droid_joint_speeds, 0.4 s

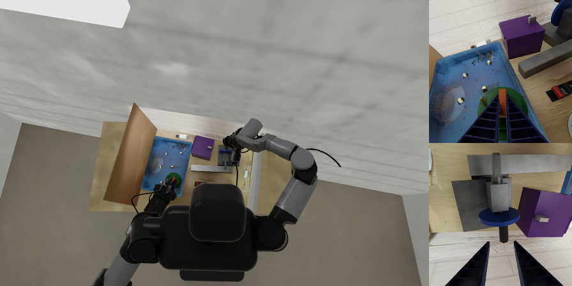R joints 88 -166 -89 -90 82 -54 -32, 428 -93 155, 2 23 -97, 4 97 23, 37. L joints 46 37 -15 -133 12 8 95, 239 208 111, 82 -31 -48, -42 -89 -14, 11. Camera 66 -12 1362, 30 0 -95, 2 -100 1

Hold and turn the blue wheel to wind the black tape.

[0.00, 0.00, 0.00, 0.00, 0.00, 0.00, 0.00, 0.65, -0.11, 0.04, -0.18, 0.04, -0.35, -0.16, 0.36, 1.00]
